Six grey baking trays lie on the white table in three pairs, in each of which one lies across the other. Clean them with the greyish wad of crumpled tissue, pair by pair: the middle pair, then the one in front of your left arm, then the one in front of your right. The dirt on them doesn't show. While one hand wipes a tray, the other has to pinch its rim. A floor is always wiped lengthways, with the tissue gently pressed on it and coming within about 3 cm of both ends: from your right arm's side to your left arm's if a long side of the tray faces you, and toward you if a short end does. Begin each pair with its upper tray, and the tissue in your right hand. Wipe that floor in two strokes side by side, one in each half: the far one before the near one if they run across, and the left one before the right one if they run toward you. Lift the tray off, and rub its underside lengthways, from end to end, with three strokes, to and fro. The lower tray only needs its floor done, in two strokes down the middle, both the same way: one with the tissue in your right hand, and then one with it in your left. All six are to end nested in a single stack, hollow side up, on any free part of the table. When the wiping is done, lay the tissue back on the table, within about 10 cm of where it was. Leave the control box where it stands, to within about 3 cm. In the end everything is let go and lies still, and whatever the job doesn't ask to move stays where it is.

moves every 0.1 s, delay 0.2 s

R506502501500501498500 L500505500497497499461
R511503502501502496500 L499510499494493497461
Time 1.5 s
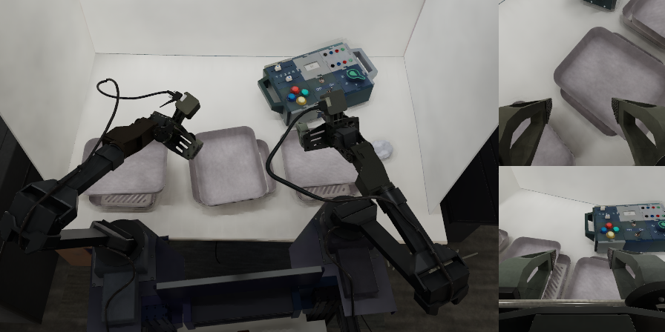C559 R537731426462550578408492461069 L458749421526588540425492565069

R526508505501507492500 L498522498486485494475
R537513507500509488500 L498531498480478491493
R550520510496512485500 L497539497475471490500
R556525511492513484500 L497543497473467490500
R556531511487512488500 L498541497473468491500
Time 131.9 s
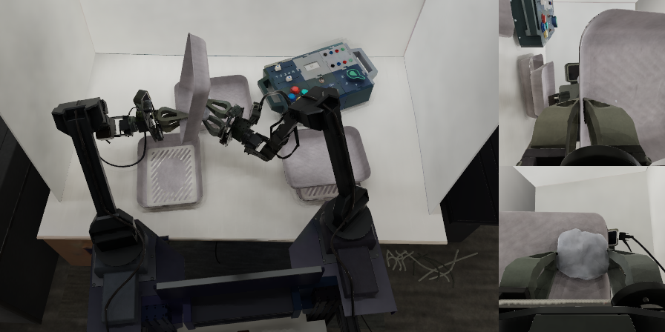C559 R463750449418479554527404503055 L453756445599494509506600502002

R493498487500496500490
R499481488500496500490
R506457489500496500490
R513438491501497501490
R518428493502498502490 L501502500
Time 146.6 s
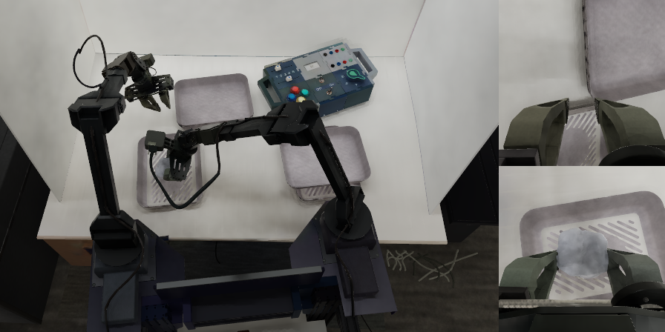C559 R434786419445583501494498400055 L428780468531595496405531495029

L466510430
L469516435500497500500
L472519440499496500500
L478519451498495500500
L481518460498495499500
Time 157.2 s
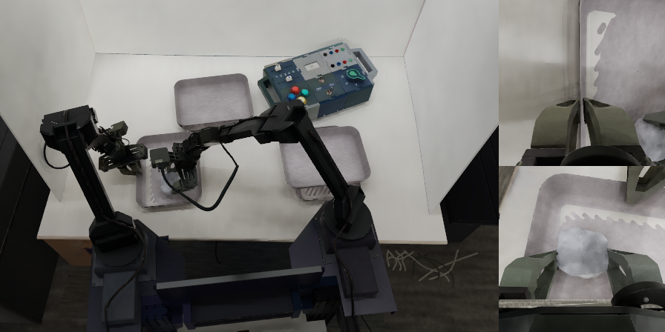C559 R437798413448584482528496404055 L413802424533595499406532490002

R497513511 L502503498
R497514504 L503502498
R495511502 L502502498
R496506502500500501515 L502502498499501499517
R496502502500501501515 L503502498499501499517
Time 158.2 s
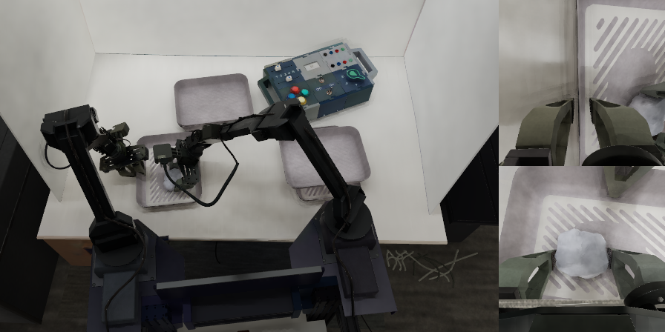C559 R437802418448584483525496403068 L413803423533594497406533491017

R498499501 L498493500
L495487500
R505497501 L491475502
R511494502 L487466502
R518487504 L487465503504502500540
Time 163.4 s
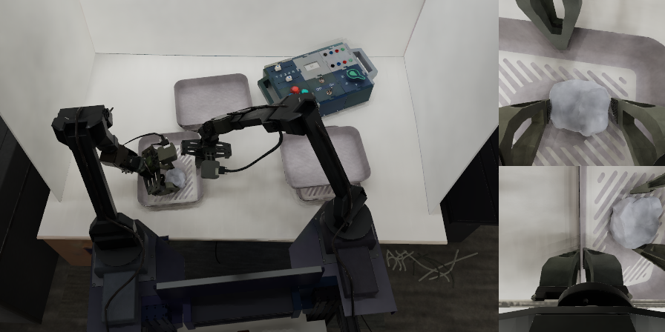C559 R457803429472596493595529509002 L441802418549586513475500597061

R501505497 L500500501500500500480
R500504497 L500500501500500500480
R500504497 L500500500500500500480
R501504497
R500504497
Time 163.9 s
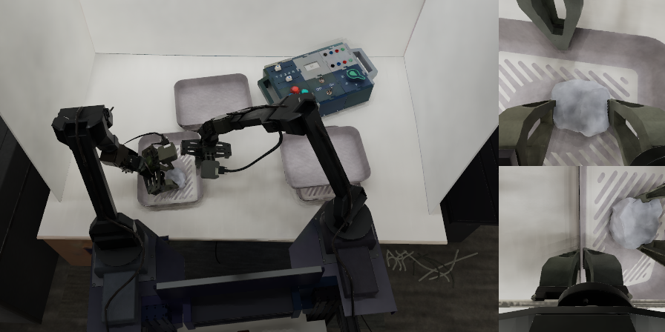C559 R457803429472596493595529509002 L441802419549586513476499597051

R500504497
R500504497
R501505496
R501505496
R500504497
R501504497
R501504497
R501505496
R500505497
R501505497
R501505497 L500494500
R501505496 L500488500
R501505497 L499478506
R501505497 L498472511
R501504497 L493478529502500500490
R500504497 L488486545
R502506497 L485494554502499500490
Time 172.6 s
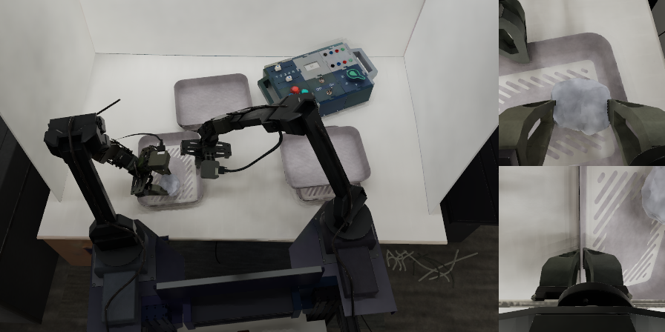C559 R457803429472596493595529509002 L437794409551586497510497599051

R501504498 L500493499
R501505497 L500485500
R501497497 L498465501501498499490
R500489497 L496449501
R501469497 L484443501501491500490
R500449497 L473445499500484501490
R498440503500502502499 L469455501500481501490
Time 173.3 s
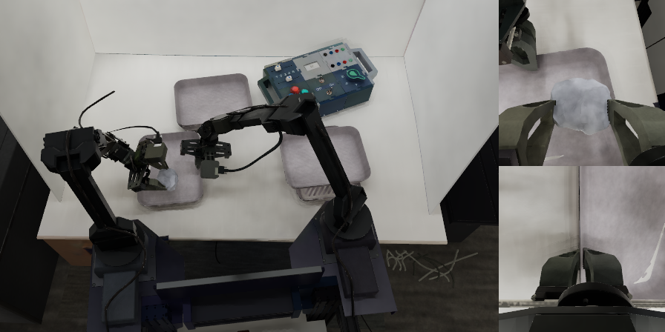C559 R457802428473596492596528509002 L437782408552586498506499600051

R495438508502505503499 L471463501501483501490
R498451519503516503499 L480475501501489501490
R501462529503525503499 L486482502501492501490
R505468540504535503499 L493490502501496501490
R509468549504542503499 L496494504
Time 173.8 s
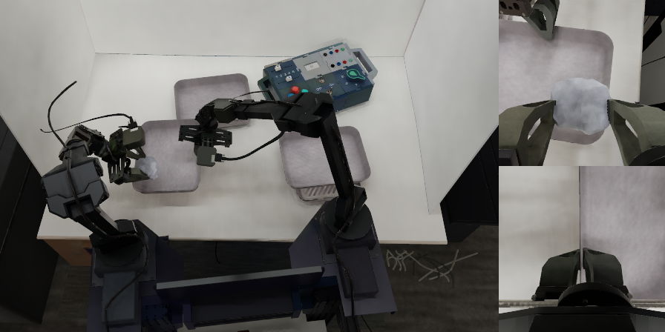C559 R459785430475597493597525496002 L427765407550586508483501599051

R510467555504545503499 L497497504
R511466556504546502499 L497498504
R510466554505545502499 L497498504
R510470553505545501499 L498498504
R511477548503541501499 L498498503
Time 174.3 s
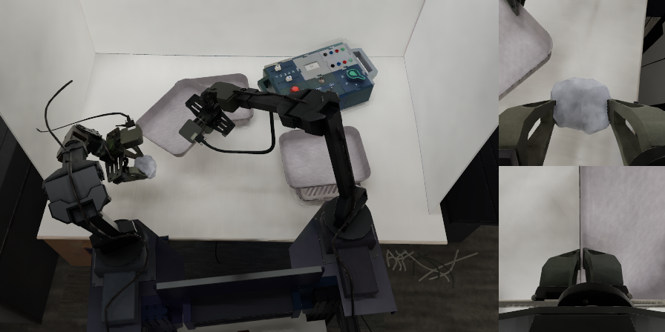C559 R463776449479597513573524436002 L426764407549586509481501598051

R511480544503537501499 L499499502
R509492537503530501499
R507503532503525500499
R503517523503516501499
R501524515503508501499
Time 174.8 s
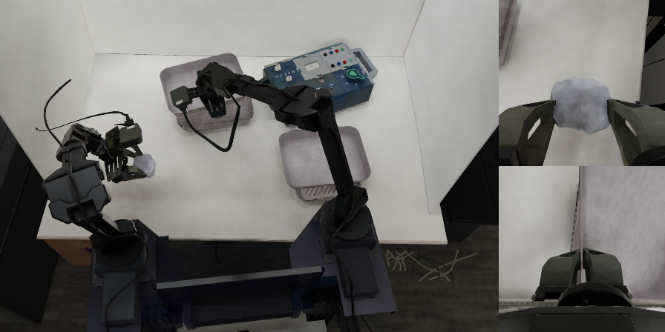C559 R468772466493597525525526407002 L425763407549587510481500598051

R497519509502503502499
R499513507
R501505505
R500499504
R500496505
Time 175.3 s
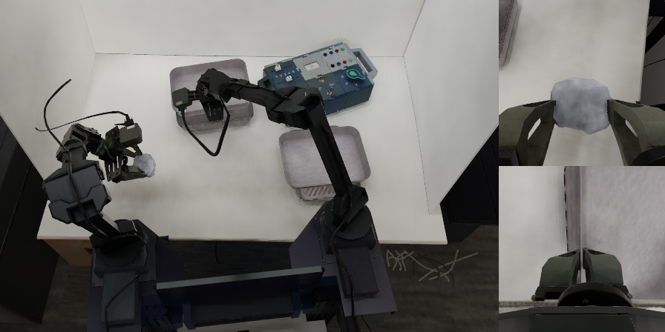C559 R469781470496596526515527405002 L425763408549587510480500598051

R500496505
R501495505
R500495504
R500496502
R499496502
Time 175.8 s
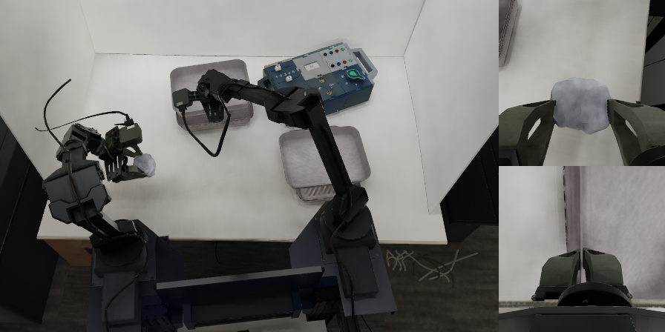C559 R469782471495596527515527405002 L425763408549587510480500598051

R499496501
R500495502
R499497500
R500497500
R500497501
R500497500
R500497500
R499498500
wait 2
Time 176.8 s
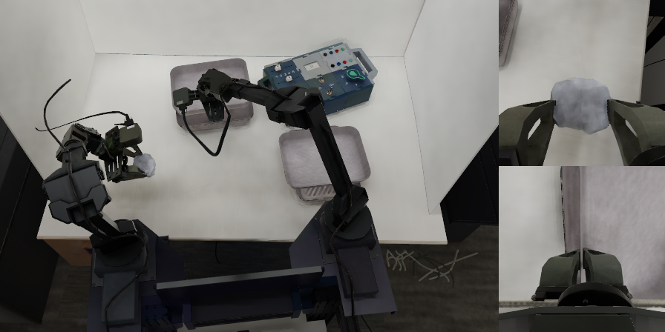C559 R469781471495596527514528405002 L425763408549587510480500598051

hold
R501507498499501501499 L507504501500499498490
R502515496498501501499 L514507501500499496490
R502522495 L532519502499498493490
R502527496498500500499 L549529502499498491490
R502528497 L564538502497500492490
R502529497 L570542501495501494490
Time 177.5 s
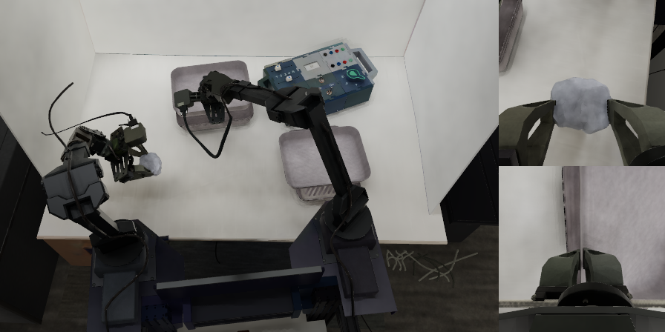C559 R469784471493596527513528405002 L431767410553584513477499597051

R503524497497501498499 L573544501496503499490
R503519496497500498499 L572545500497503503490
R503515497498500498514 L565541499498503506490
R502514497498500499514 L557536502500503507490
R503509496498500498510 L543529503502502507490
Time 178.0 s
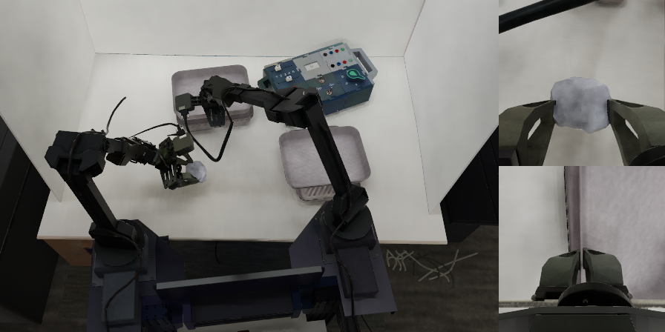C559 R469788471492596527513528405003 L461784413557582510479504598051

R502505496 L533525502502501505490
R503496496 L521520500501500503490
R502488497 L512518499
R501485499 L505516498
R497485500 L502516498
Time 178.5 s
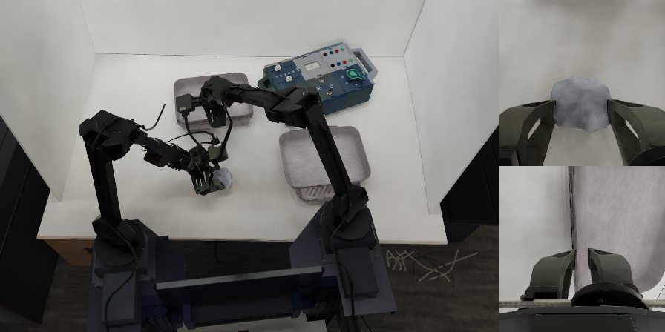C559 R470788470494597525512526404015 L477796415551586510479501598051

R497492500500499501485 L502513497
R498497500500499501485 L502510496500502501490
R498502500500499501495 L502505495
R499506499 L503502495
R499512498 L502501495500502500519
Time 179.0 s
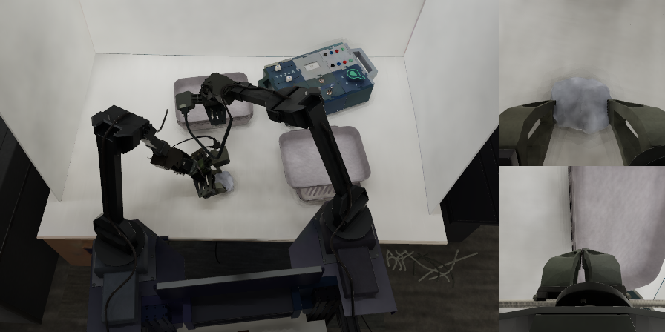C559 R470785470494597525512526404000 L478802416550586511478500598051

R501517498 L501501496500502500519
R502520497 L502500496500502500514
R503522496 L502499496
R503518497 L495496495
R503515496 L488494494
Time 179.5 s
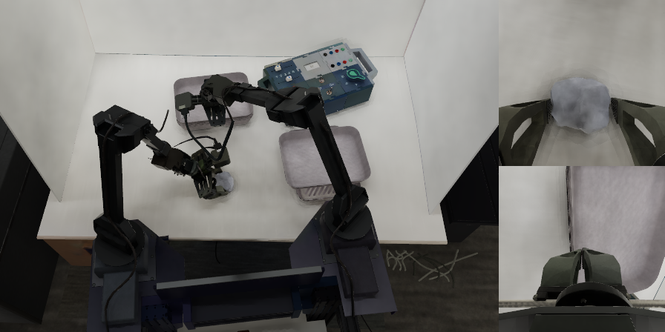C559 R469787470492596527513528405000 L478802416550586511478500598068

R503505496498501498520 L482486495
R503496496498500498520 L478481496
R503483494497500499540 L482472496
R501471494497499501540 L485465497
R502475483493495506538 L477461496500500499460
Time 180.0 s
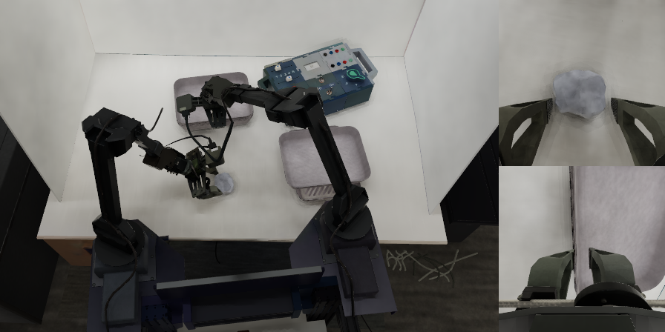C559 R470788470494596526513526404018 L474799414550586510480500598068

R506487471488493510520 L466461494501501499460
R514505451481492516508 L459467495501501501473
R519514438478492521500 L459473494500500502492
R520519430479495523500 L470483494
R520519427481499523500 L478490495
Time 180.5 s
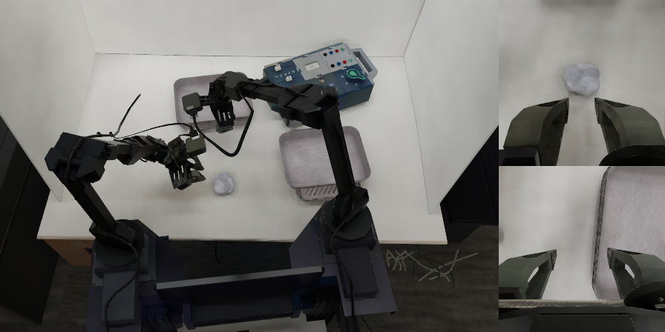C559 R473782456478597507521512403068 L462781412551585510481500598029

R518519431486502519500 L488496497
R517519435489504515500 L494499497
R515516446493504510500 L497501498
R514516455494504506500 L497502499
R510513468496503503500 L498502499
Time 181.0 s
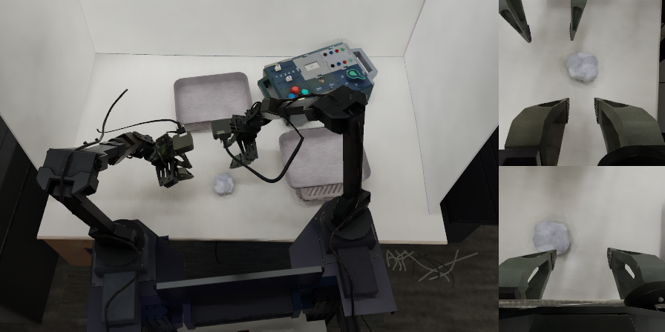C559 R481787428450586487524499403068 L455777411550586509482500598028

R506511474496501501500 L497501500
R504508482 L498501499
R502507488497499499500 L498501500
R502506491
R502507490498498499500
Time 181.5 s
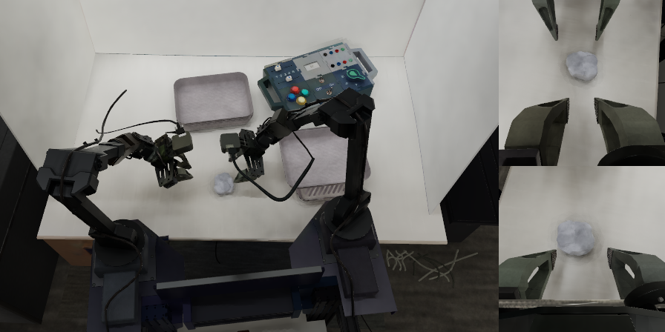C559 R484789420445583488520499402068 L455777411550586509481501598028

R502507491498498499500
R502507490497499499500
R502507492497499499500
R501505495
R501505496
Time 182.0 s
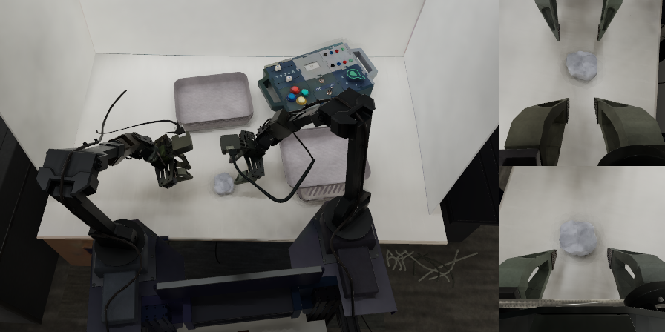C559 R484790418445582487520498402068 L455777411550586509481501598028

R501503499
R500502499
hold
hold
hold
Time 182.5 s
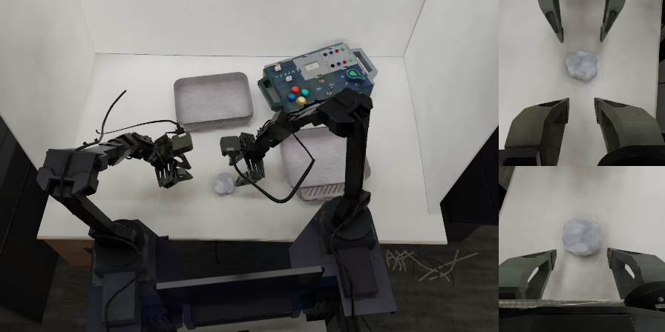C559 R484791417445583485521496402068 L455777411550586509480501598028

R500506500
R499512499
R499520499
R498525498
R492523497
R488520497
R482512497
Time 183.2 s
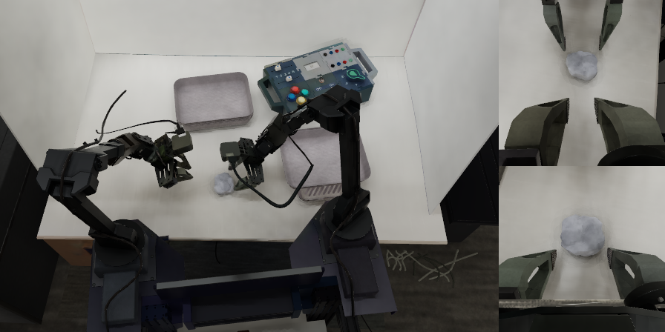C559 R483798416445582485522497402068 L455777411550586509480501598028

R478505499
R480501500
R482499501
R489499503
R494498504
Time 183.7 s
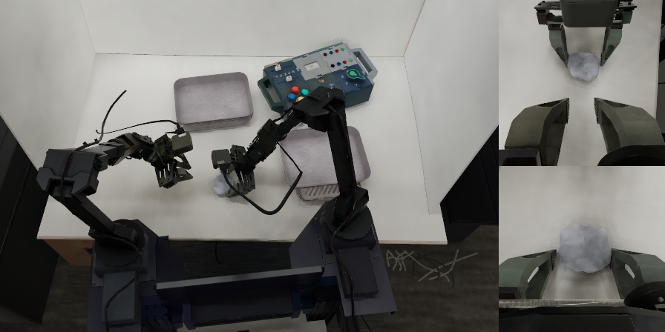C559 R477803414446583484522496402068 L455777411550586509480501598028

R496498504501501501462
R496498504501501501462
R497498504501501501475
R497498503501500500475
R498498503501500500475
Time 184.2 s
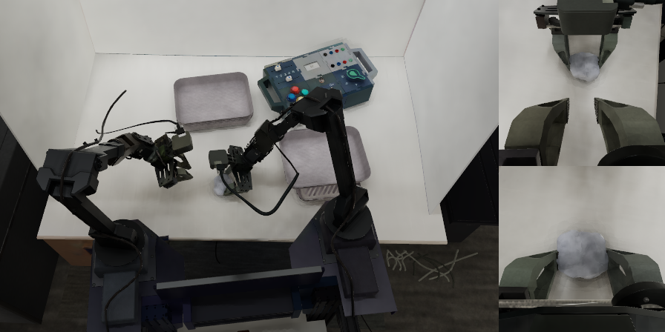C559 R476803414446583485521496402055 L455777411550586509480501598028

R498498502
R499499502
hold
R499498501
hold
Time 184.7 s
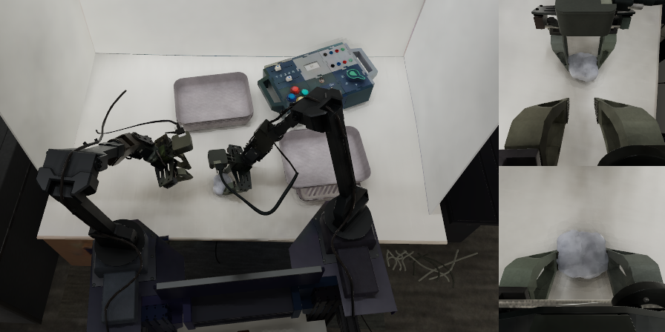C559 R475803415446583486521497402055 L455777411550586509480501598028

hold
hold
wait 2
R500491500
R500483500499500501490
R500466500
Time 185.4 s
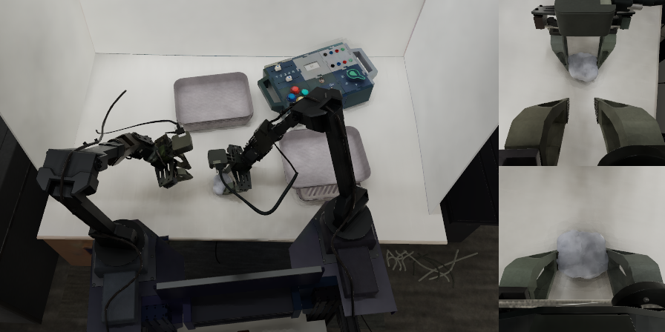C559 R475803415446583486521497402055 L455777411550586509480501598028

R500451500499500502490
R506447503501498501490 L505501500498499501500
R512449504503497500490 L509501502495498501500
R532461511505497499490 L523500505490495501500
R550470517505497500490 L534500508485492502500
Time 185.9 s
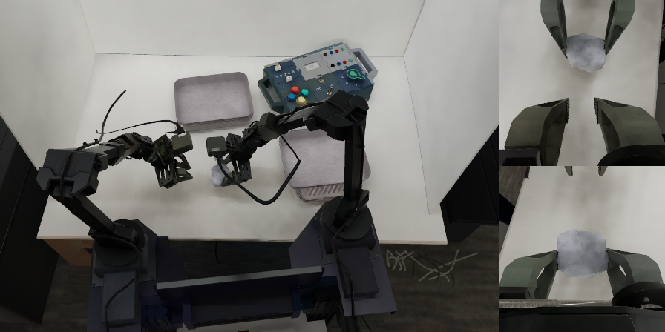C559 R475785414445582484521495402055 L455777411549587509478503598028

R571480521504500499490 L546499510482488504500
R581484522504501499490 L550500511481486506500
R585489520503503499490 L552500511482483507500
R585492519502505499490 L552499513484481507500
R585498518500506498490 L552499513487478508500
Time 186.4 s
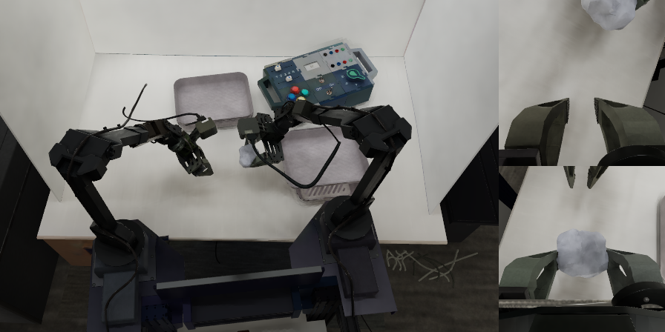C559 R496772421445583489524504403055 L469778414545589496460524588028

R584501518498507498490 L553499514489477508500
R585506517495506499490 L554498514491475508500
R583507519494505500490 L554497514491474507500
R578511518493503501490 L554496514493472506500
R571513516492502503490 L553496515494471505500
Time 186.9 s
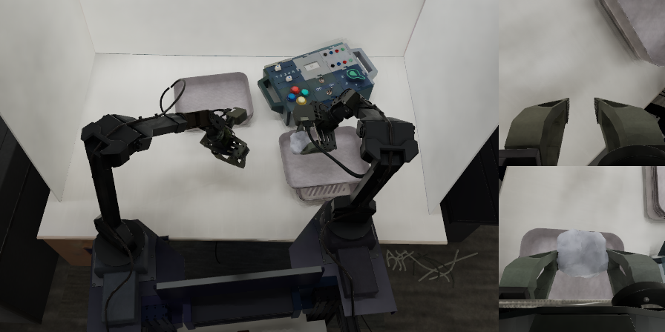C559 R533769431446584496517506402055 L490780419536593488425536556028

R558513513493500503490 L551496513496472504500
R547513510495499504490 L548494512498473503500
R532510506496498503490 L541494510500478501500
R521509504497498503490 L534494509500482500500
R510506502 L524493508501488499500
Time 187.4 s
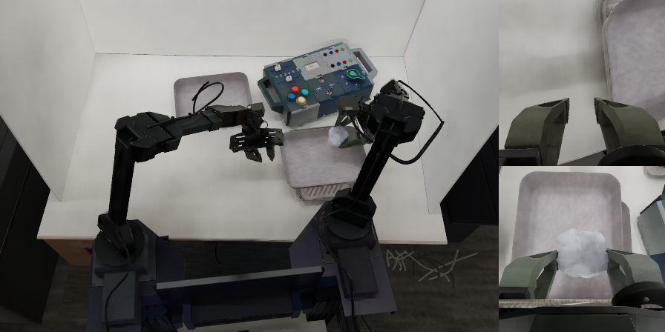C559 R563773439443582490515498401055 L512781425531595493405531504028

R504505500 L518492506502493499500
R502503499 L513491504502497499500
R502503499 L509491502
R503503499 L507491502503501498500
R501503499 L507492501502502498500
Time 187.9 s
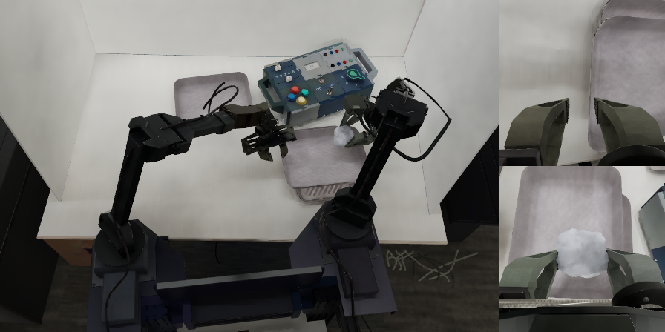C559 R566774440442581488517497401055 L519781427530595497405529487028

L506493501502502499500
L506491501502502498500
L505493501
L504494500
L503495501
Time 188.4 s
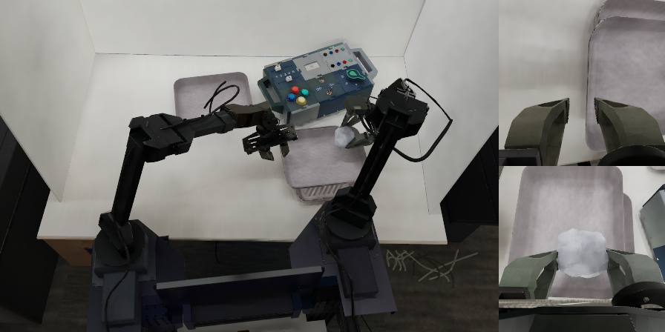C559 R567775440441580487516497401055 L519781427530595497405530488028

L502495501
L502495501
L501496500
L500498500
L501497502
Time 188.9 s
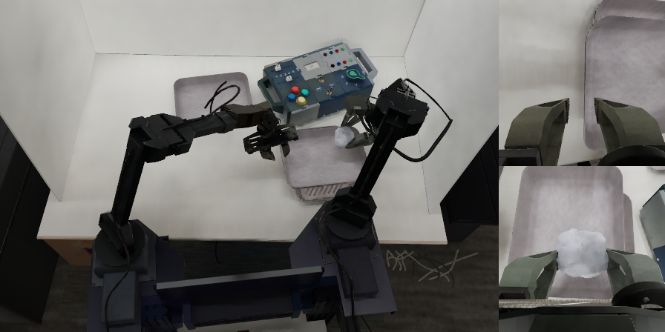C559 R567775440441580487516496401055 L520780427531595498405530489028

L501498500
hold
hold
hold
hold
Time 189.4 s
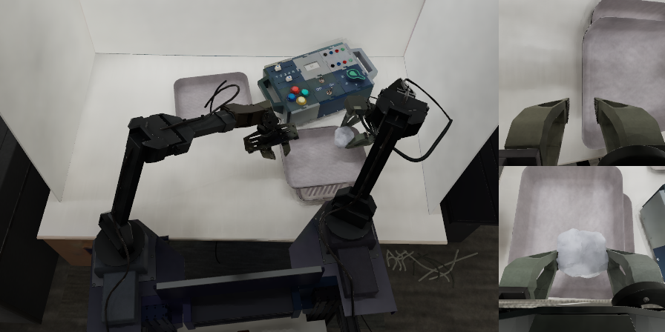C559 R566775440441580487516496401055 L520780427532595498406531489028

R502507500 L501507501
R503514500 L503512502
R506524500 L504521501
R507531499 L504531499
R505530499 L505534498
R504526497 L504535498
R502520497 L503529498
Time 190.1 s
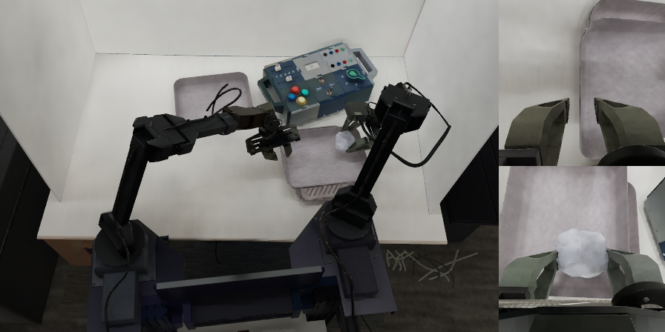C559 R569783441441580488517497401055 L522784428533594499406533489028

R501516496 L502524498
R500509497 L500517498
R499504496 L498513498
R499502496 L498511498499500502472
R499501497 L498510498499500502472
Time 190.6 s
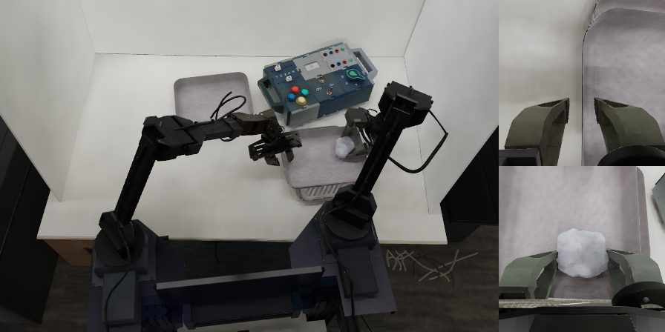C559 R570790441441580488516497401055 L524791428533594499406533489028

R499501496 L497511498499499502486
R499501497 L496509497
R499500497 L497509497
R499501498 L497508498
L498506498
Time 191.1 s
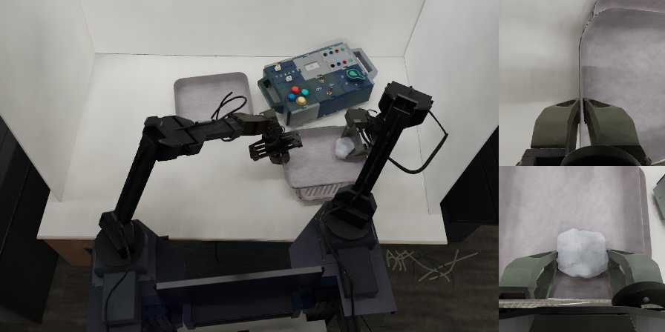C559 R570790440441580488516497401055 L524791429533594500406532489002

L499504499
L499504499
L499505498
L498505498
L498505499
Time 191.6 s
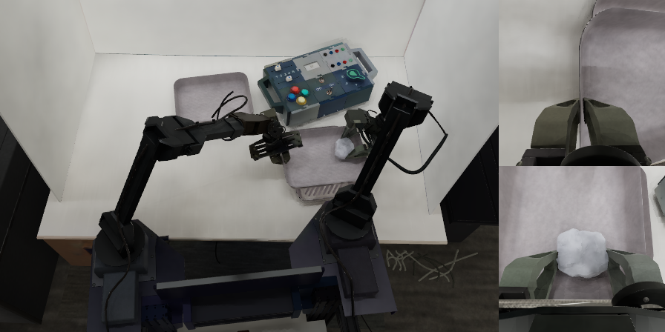C559 R570790440441580488516497401055 L524791429532595499406532490002

L498505498
L498504498
L498504498
L498504499
L499504499
L498504498
R501502502 L498504498
R502507502 L498505498
R503508501 L498505498
R502506501 L498504498
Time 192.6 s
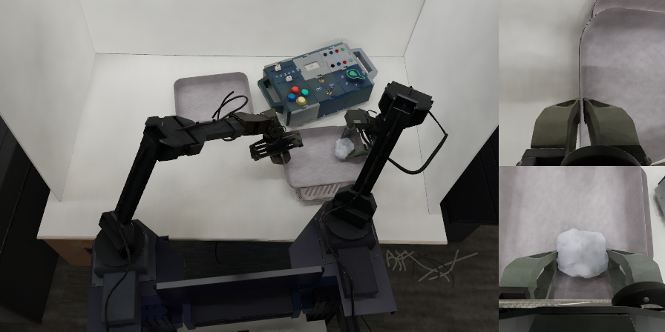C559 R570791440441580487517497401055 L525791429532595499406532489002

R499504502 L498504498
R496504502 L498504498
R482503503500502499490 L497504499
R468502504 L498504498
R469500503 L498504498
R464500499 L497505498
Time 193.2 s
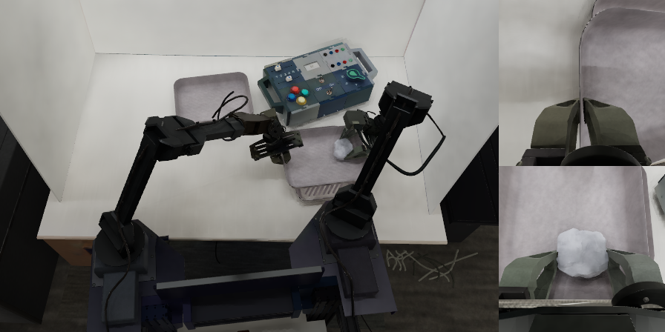C559 R568792441441580489515497401055 L525791429532595499406532489002

R461500497 L498504498
R458500496499501501490 L498505498
R455501495 L497504499
R455500494 L497505498
R457501493 L497505499
